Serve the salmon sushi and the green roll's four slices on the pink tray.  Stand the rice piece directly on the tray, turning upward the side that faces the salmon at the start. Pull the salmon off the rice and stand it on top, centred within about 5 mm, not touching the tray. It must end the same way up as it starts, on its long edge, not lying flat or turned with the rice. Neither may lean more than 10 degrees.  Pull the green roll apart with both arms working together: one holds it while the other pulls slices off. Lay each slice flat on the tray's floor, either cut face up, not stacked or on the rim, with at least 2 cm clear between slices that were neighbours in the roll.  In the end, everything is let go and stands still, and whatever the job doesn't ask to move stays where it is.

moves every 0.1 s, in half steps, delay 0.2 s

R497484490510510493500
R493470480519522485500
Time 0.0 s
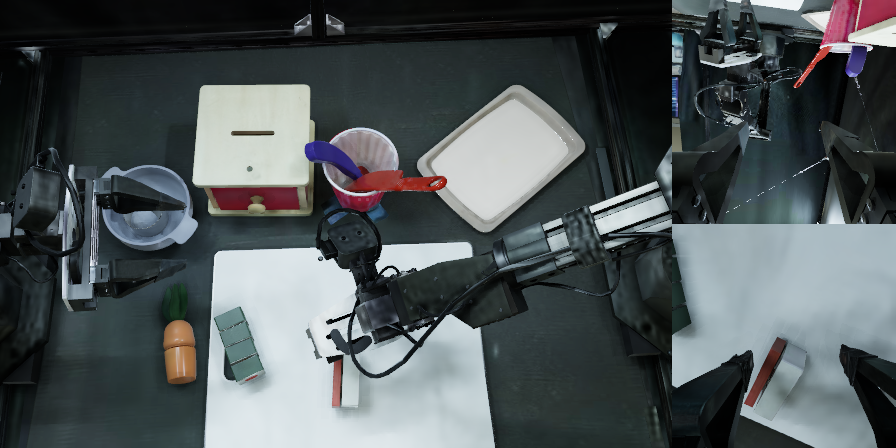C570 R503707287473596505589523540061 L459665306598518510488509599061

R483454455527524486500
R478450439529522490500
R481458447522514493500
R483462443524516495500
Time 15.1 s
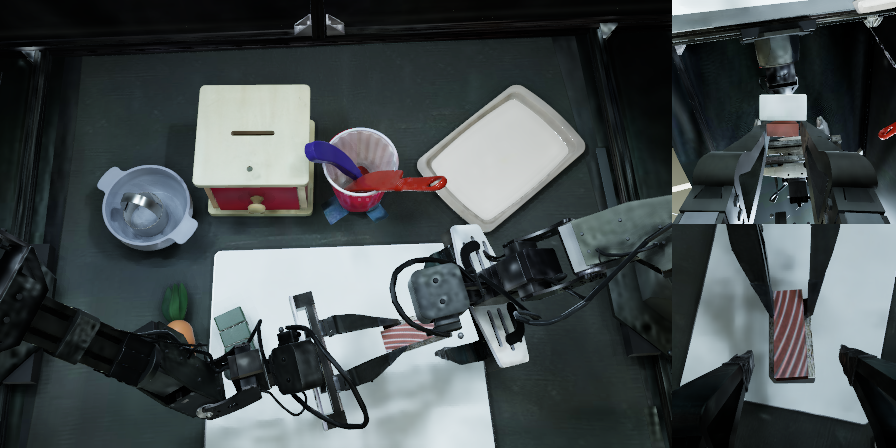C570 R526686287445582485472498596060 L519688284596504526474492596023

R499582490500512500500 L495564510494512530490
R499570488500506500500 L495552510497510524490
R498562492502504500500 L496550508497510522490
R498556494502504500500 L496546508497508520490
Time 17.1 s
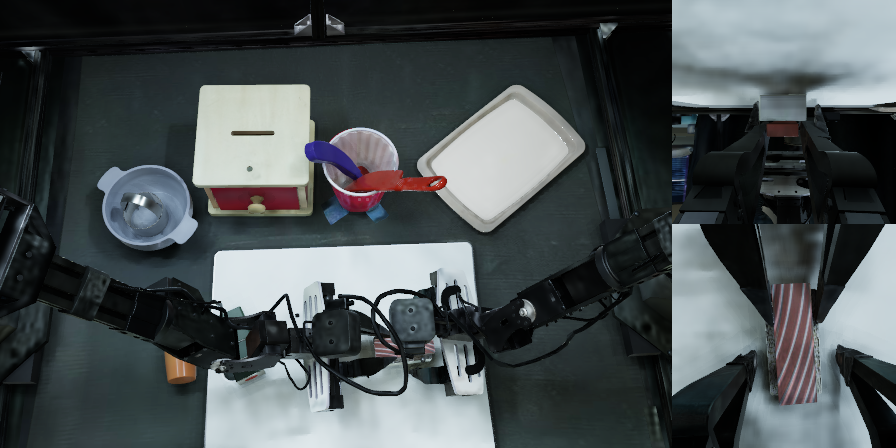C570 R523716285444582495491500600055 L518710284589544506493500600023

R498496498 L502498506
L502498506
L500500508
L500500508
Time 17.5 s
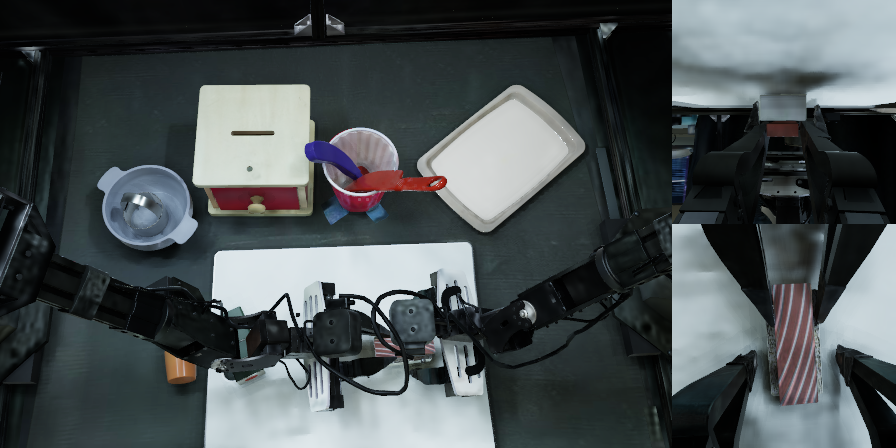C570 R523716285443582495491500600055 L518710284589545505494500600023

R496496500 L500500506
hold
L500500496
L500500496
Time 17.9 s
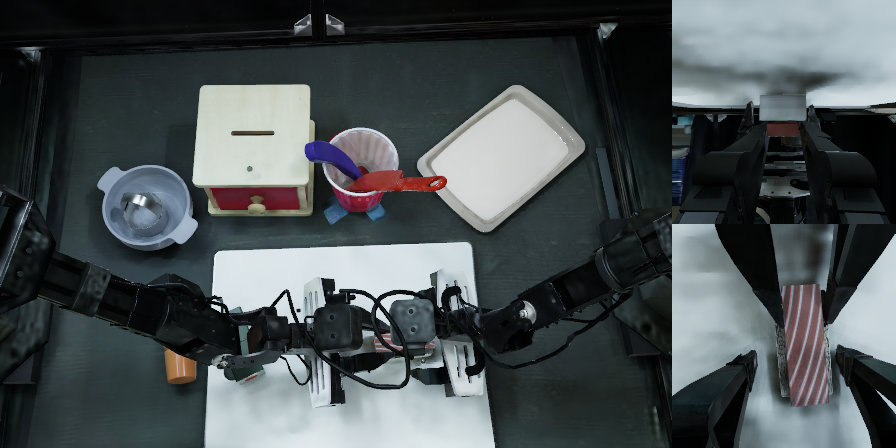C570 R523716285443582495491500600055 L518710285589545507492501600023

L500498494
L500500494
L500500496
L500498496
L500500496
hold
L498500496
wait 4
R498498504498500500493
R496494508500500500493
R496494508
R498496504
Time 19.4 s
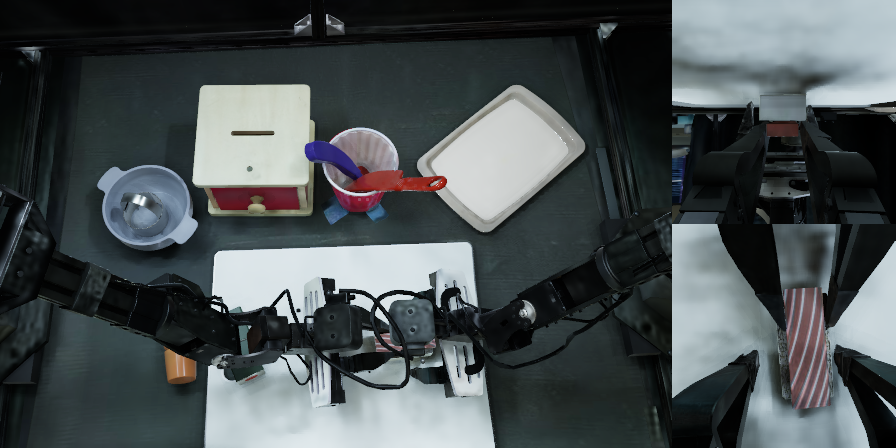C570 R523716285443582494490500600051 L518709285589545507492500600023

hold
hold
hold
hold
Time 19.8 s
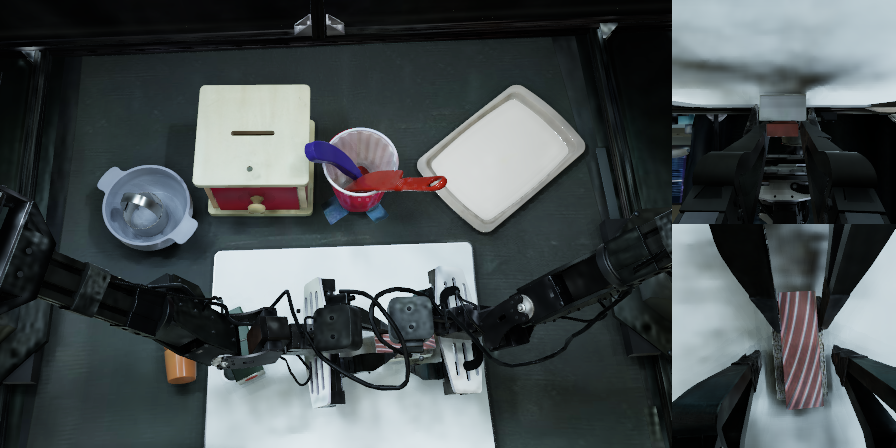C570 R522715286443582495490500600049 L518709285589545506493500600023

R498500502500500500476
R500502502500500500476
R498500504500502502487
R500500502500500500490
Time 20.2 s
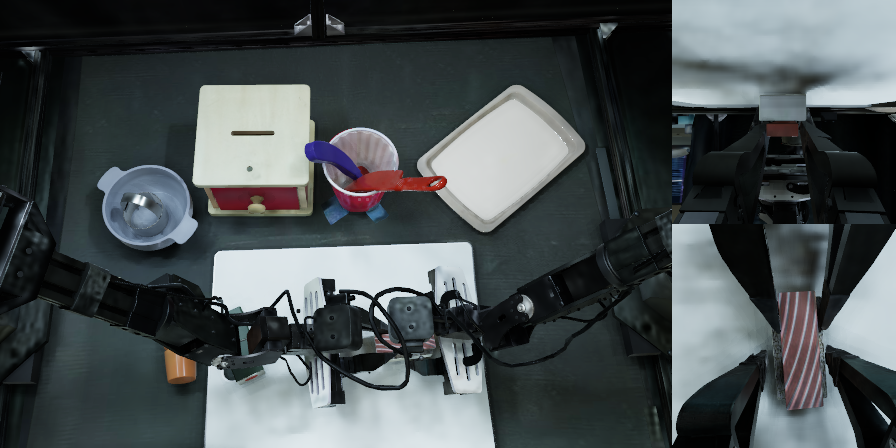C570 R522715286443582494490500600038 L518709285589545506493500600023

R500500502500500500490
R500500502500502500490
L496492500
L490484499
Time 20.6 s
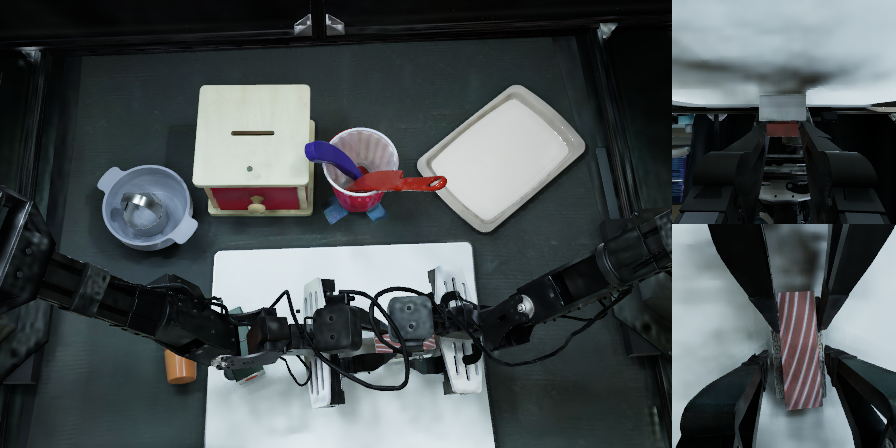C570 R522715286443582494490500600036 L518709285589544506493500600023

R506498500 L480470499
R514498501 L474454496
R532498502 L468438496
R550502501498498494490 L464428494
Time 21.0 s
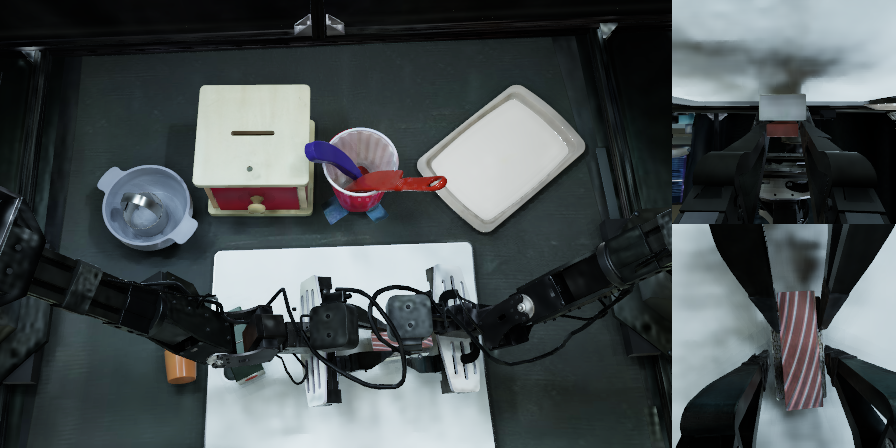C570 R521713286441580495491499600036 L516707285589545507493500600023

R562482500 L468426492
R570472498 L472428494
R567474520498508498490 L488450497500498492490
R555480547496520500490 L502472498501494484490
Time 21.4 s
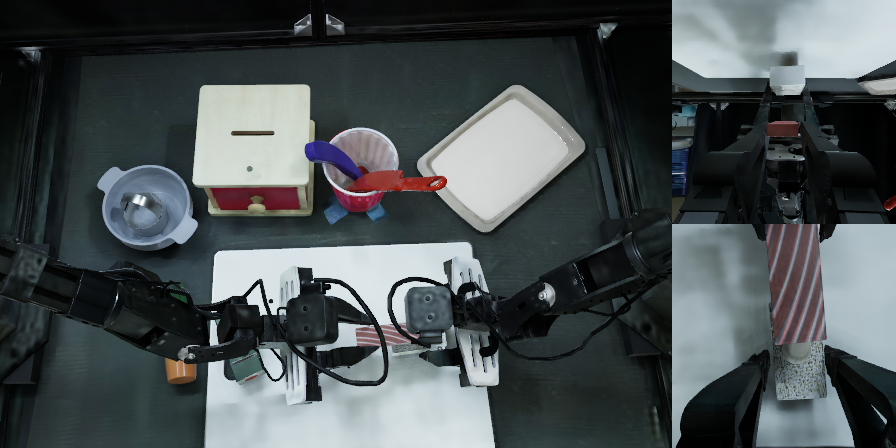C570 R528710287441581495490499600036 L511695285589545507493500600023

R548484565496524502490 L512486499503490480490
R537494554498518502490 L510498499505492484490
R537496556498518502490 L510504499503492486490
R539494560500520502490 L512502501503490484490
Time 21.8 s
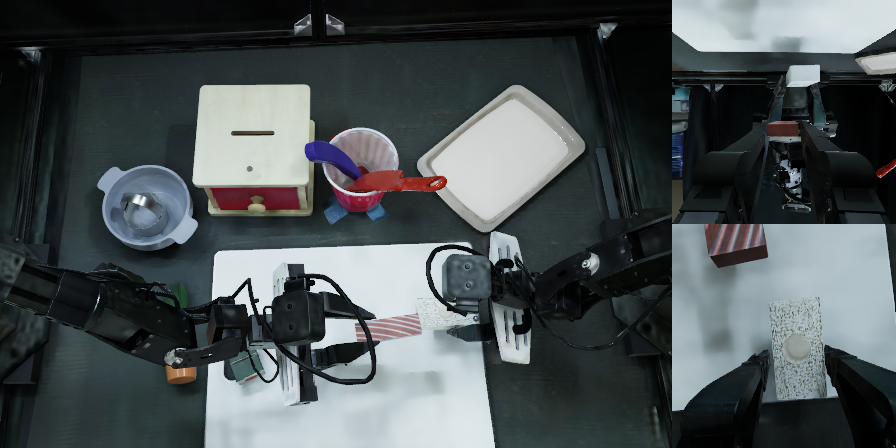C570 R535705295439579500501501600036 L511689285593536511489499599023

R542492571500526504490 L514502501503490482490
R535498552500518502490 L512502499503492486490
R533500554504518498490 L516498499503492484490
R534500562506520496490 L518494499503492480490
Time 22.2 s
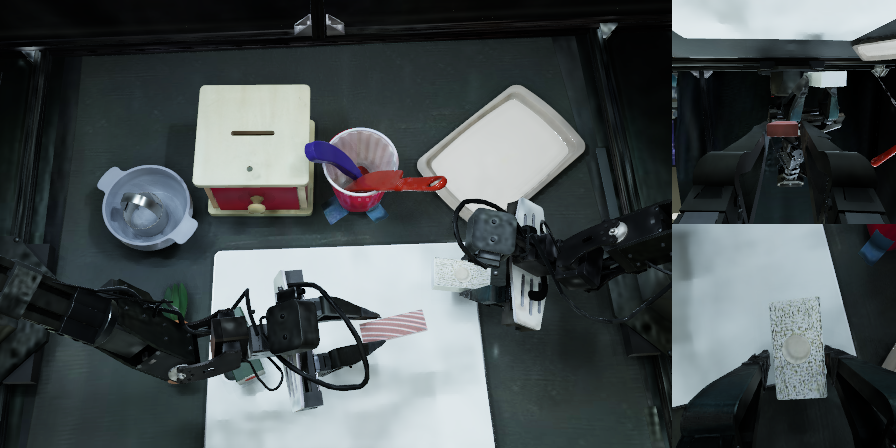C570 R540701306436577508514502599036 L513688285595527516484498599023

R536498576508526496490 L520492499503490478490
R531504556504520496490 L516496495503494484490
R525502556504520494490 L518494495501492482490
R526504564507522490490 L518494499503490480490
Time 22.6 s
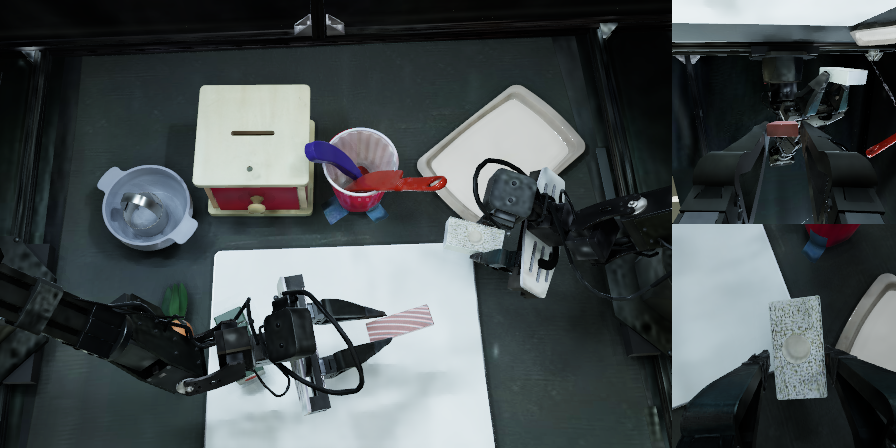C570 R544699318437575519528498596036 L515687286596516522479498598023

R526498578507528490490 L520492497503490476490
R523494579503532490490 L516494497536494494490
R522494577499534490490 L510496499569498512490
R518496563496530494490 L506498496571500518490
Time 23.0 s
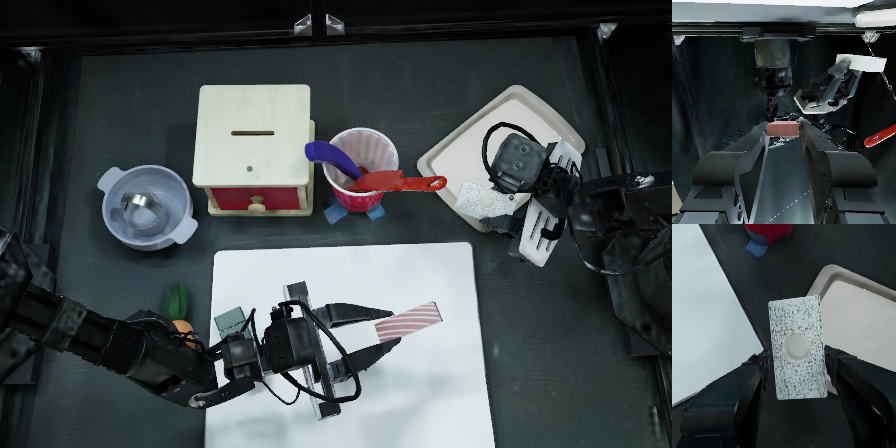C570 R549698330444576532541493591036 L517686286596505527473495596023

R525508560490530493490 L506500496579500521490
R531518560486534495490 L504502494593500525490
R525518548488528497490 L504502494569500518490
R520524537490524501490 L504502494561500516490
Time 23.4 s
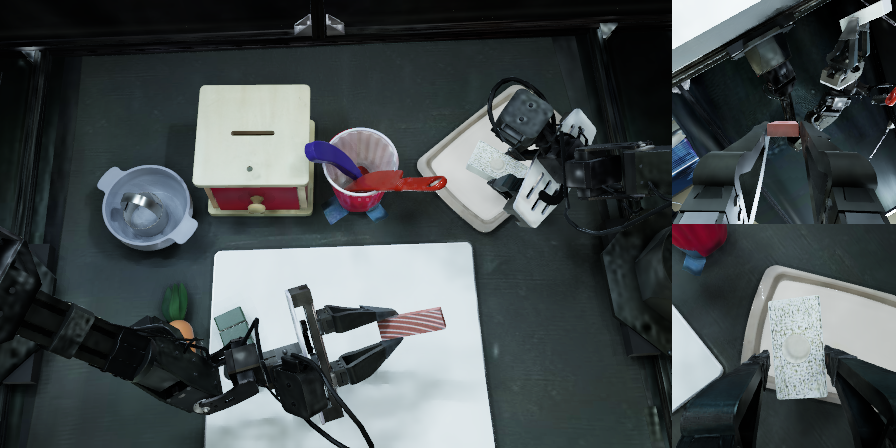C570 R553697342454579540558493581036 L518686286596503528478447582023

R516530531492520504490 L506502496561500518490
R518534531492520504490 L504502496559500517490
R521534525492516502490 L504500496547500513490
R515528511494508500490 L506500496526500505490
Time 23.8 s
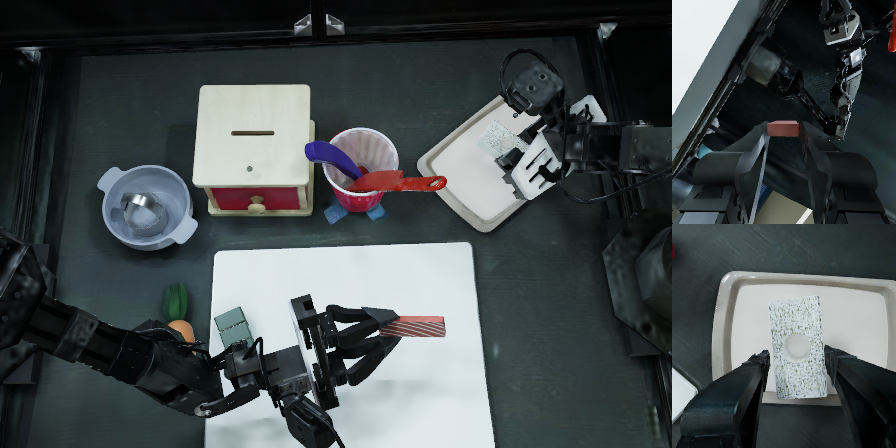C570 R557700350459581543571498570036 L518686286596502528487415551023

R508530500 L506500496528500508490
R504534494 L506500496534500508490
R504534492 L504500496534500508490
R505532490498496496490 L504502496530500508490
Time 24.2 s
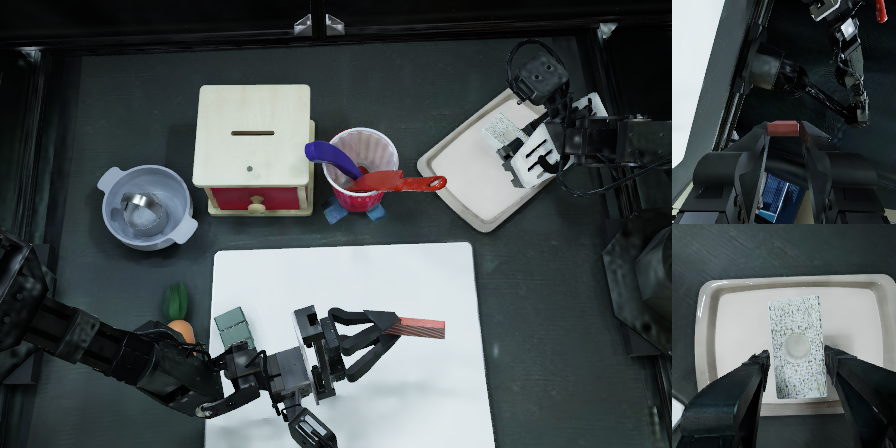C570 R559703353461581544576501565036 L518686286596502529493405530023

R507532490498496494490 L504500496528500508490
R505532490498494494490 L504502496528502508490
R505532490496494494490 L504502496528500508490
R505528488496494494490 L504504498520500505490
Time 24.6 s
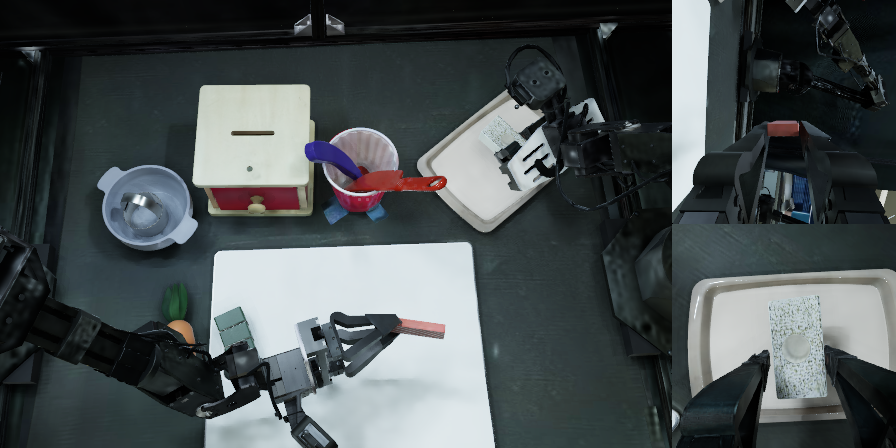C570 R559706354461580545577501564036 L518686286596502529499401511023

R507522488496494496490 L504500498508500502490
R507518488496496496490 L504500498
R509516490 L504502496
R509516490 L504502498
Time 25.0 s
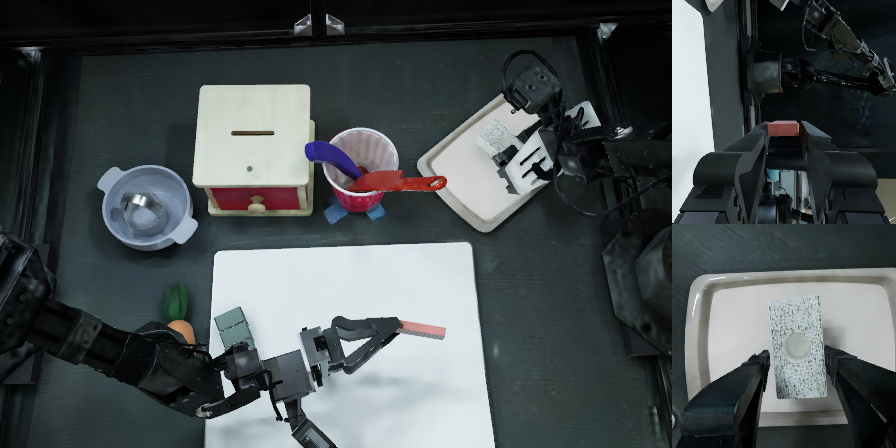C570 R558708353460580544575501566036 L518686286596502529502400500023

R509516490 L504500498
R506512492 L504500498
R502508494 L504500498
R500504496
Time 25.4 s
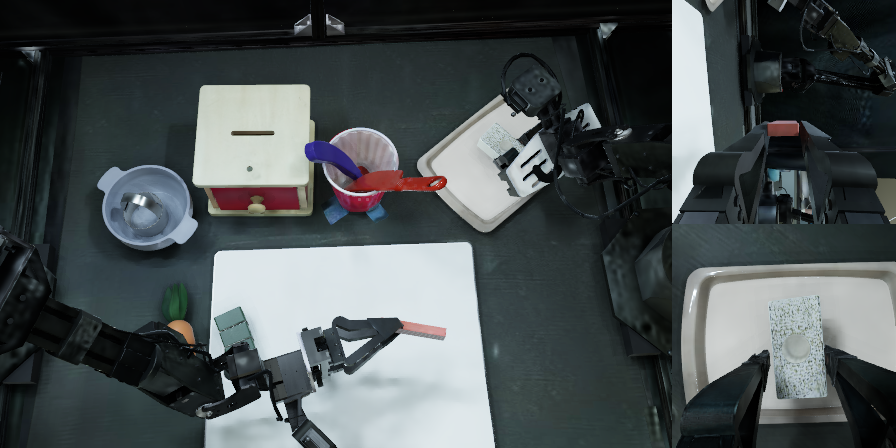C570 R559709353461581543575501566036 L518686286596502529502400500023

hold
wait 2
R506508504
R510516509
R510524507
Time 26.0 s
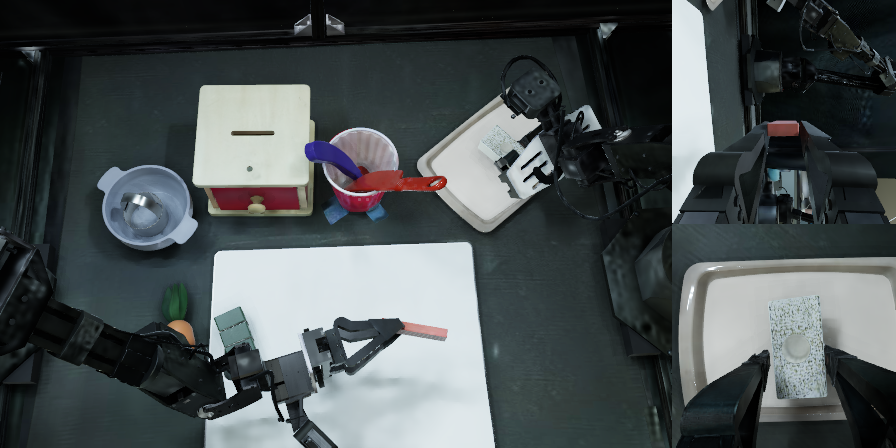C570 R560710352462582543575501566036 L518686286596502528502400500023

R508526506504496498490
R504526502504492496490
R504524504506490494490
R504514504506492494490
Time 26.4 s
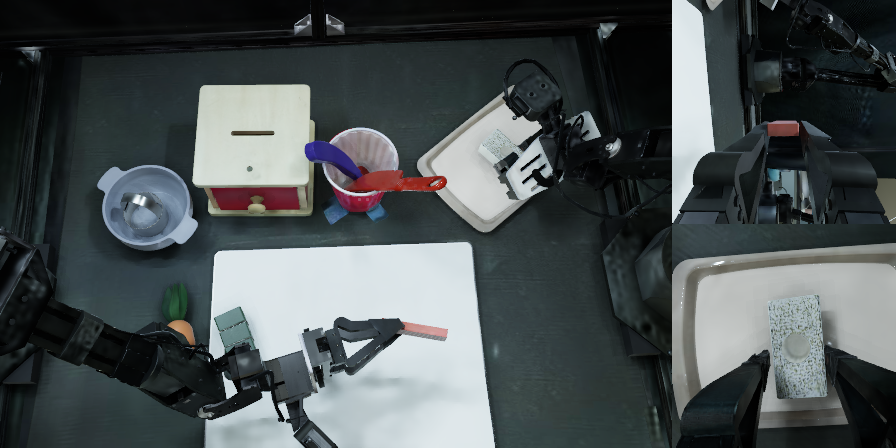C570 R560714352462582542577504564036 L518686286596502528502400500023

R502504506504494498490
R504500504
R506502502
R506502502502500498514
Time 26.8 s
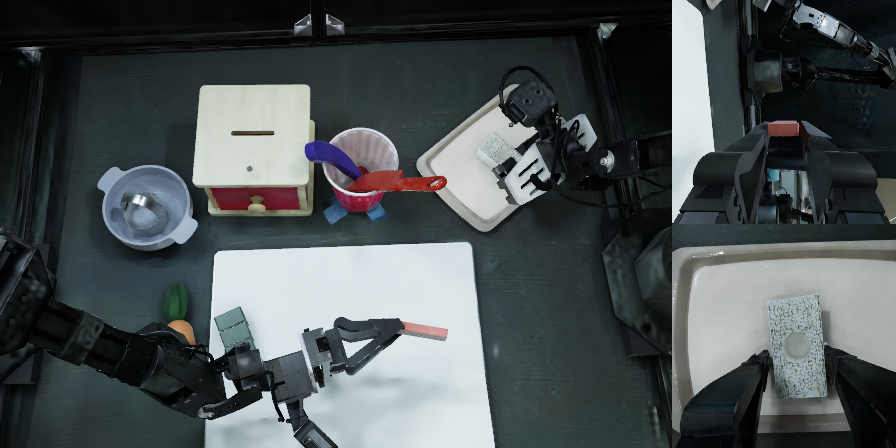C570 R560716353461582542575501567036 L518686286596502528502400500023

R506502502502502498511
R502500502502500498507
hold
hold
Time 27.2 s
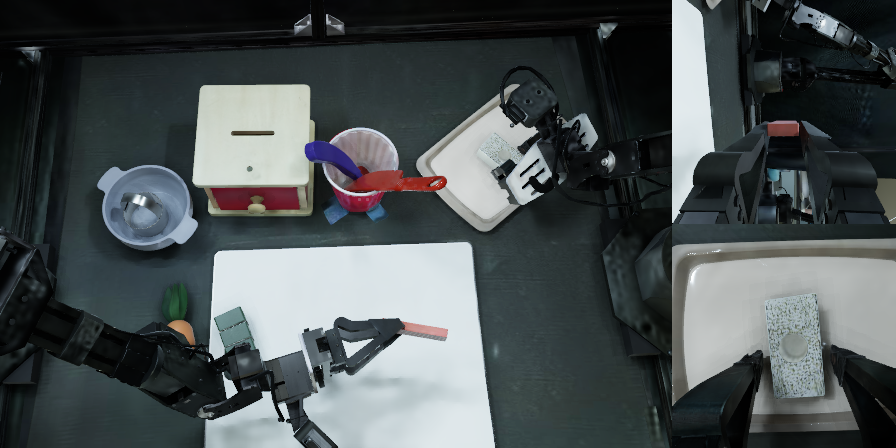C570 R561716353462582542575501567046 L518686286596502528502400500023

hold
R502486498
R504472494
R504464496500504504500
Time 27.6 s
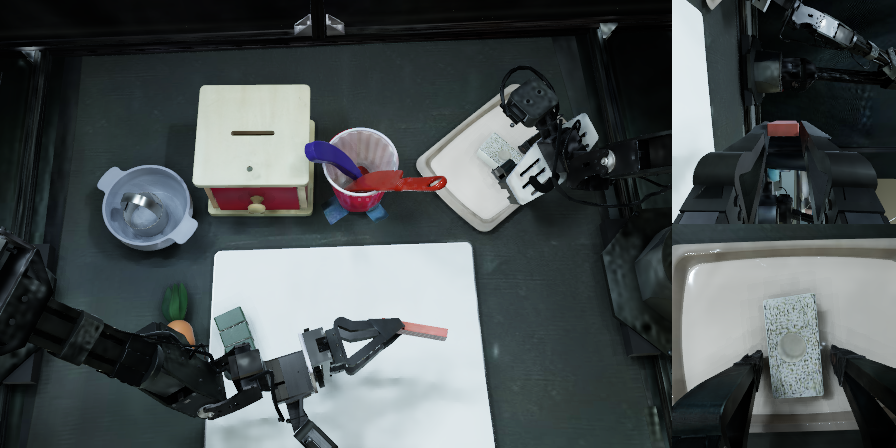C570 R561716353462582543574500567046 L518686286596502529502400500023

R502466494498508506500
R501472490494508506500
R500466492496508506500
R499458488494508508500
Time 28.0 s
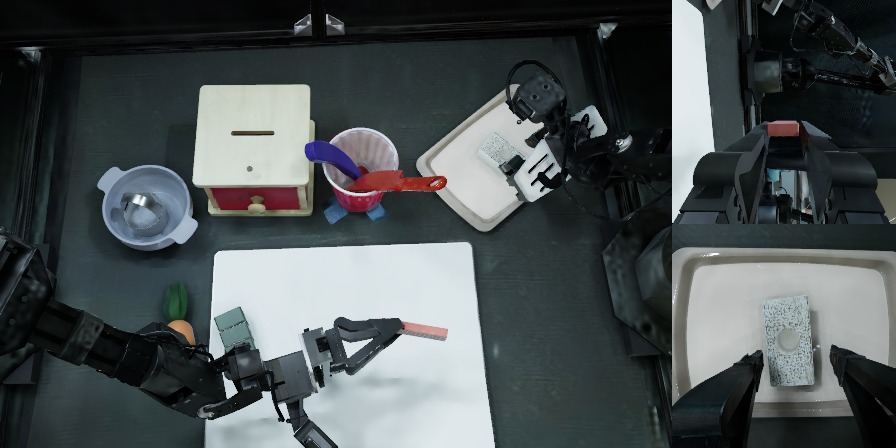C570 R563711353462582544573497569046 L518686286596502529502400500023

R480438463494496502490
R462418438492484496490
R448422425490476497494
R448434427488476501500
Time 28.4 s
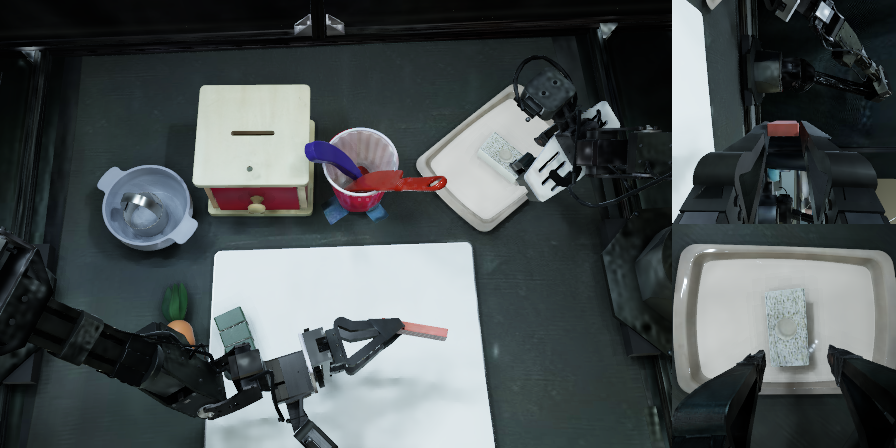C570 R564704349464583542571495570040 L518686286596502529502400500023

R450442433490476503500
R459456454494484504500
R455458453496482506500
R451458447496480506500
